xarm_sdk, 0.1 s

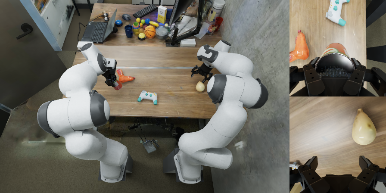R 554 -353 152, -17 28 -95, -38 -90 -19, 85. L 473 262 228, -3 -29 -96, -100 2 3, 63. Camera -125 44 1156, 46 0 -89, 1 -100 1
right.set_servo_cartesian([553.6, -352.5, 152.1, -168.4, 15.3, -20.0])
right.set_gripper_position(847)
left.set_servo_cartesian([473.3, 261.9, 228.4, 178.3, -17.0, -90.5])
left.set_gripper_position(626)

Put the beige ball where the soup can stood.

right.set_servo_cartesian([541.4, -380.7, 140.6, -173.9, 7.6, -13.1])
right.set_gripper_position(845)
left.set_servo_cartesian([459.2, 282.7, 231.7, 180.1, -9.5, -90.9])
left.set_gripper_position(225)
